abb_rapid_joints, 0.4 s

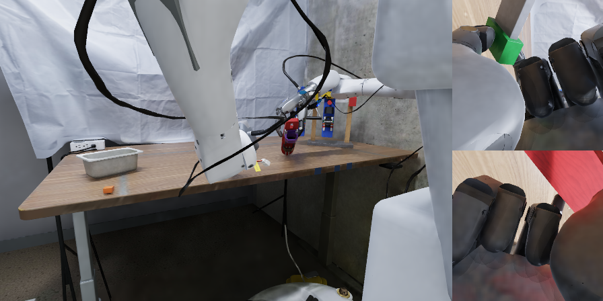R joints -33 -41 -27 -88 -22 56 53, 406 -63 109, -17 5 -98, -55 -83 5, 49, tips -75 -136 221, -74 -198 222, -31 -144 124, -10 -148 122, 4 -150 111. L joints 101 60 20 -110 120 42 27, 324 219 70, 89 13 -43, 39 -70 60, 13, tips -47 149 222, -46 172 223, -23 143 133, -3 147 129, 11 154 117. Camera -321 512 228, 90 -39 -20, -40 -92 0
T_ROB_R: MoveAbsJ [-32.9,-40.5,-26.7,-88.1,-21.8,56.4,52.5], vmax, fine, tool0;
T_ROB_R: g_MoveTo 49.5;
T_ROB_R: Set_thumb [-74.8,-136.3,220.8];
T_ROB_R: Set_index [-74.4,-198.1,221.8];
T_ROB_R: Set_middle [-31.3,-143.7,124.0];
T_ROB_R: Set_ring [-9.9,-147.9,121.7];
T_ROB_R: Set_little [4.3,-149.8,110.6];
T_ROB_L: MoveAbsJ [101.0,59.9,20.2,-110.0,119.7,41.8,26.8], vmax, fine, tool0;
T_ROB_L: g_MoveTo 13.1;
T_ROB_L: Set_thumb [-46.7,149.3,222.2];
T_ROB_L: Set_index [-46.1,172.3,223.3];
T_ROB_L: Set_middle [-22.6,143.0,132.9];
T_ROB_L: Set_ring [-3.5,146.8,129.0];
T_ROB_L: Set_little [10.7,154.1,117.2];

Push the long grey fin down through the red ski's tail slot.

T_ROB_R: g_MoveTo 3.9;
T_ROB_R: Set_thumb [-75.0,-136.0,220.8];
T_ROB_R: Set_index [-74.3,-197.8,221.7];
T_ROB_L: MoveAbsJ [95.4,68.7,21.1,-116.6,124.2,28.9,27.4], vmax, fine, tool0;
T_ROB_L: g_MoveTo 0.0;
T_ROB_L: Set_index [-46.0,172.3,223.2];
T_ROB_L: Set_middle [-22.7,143.0,132.8];
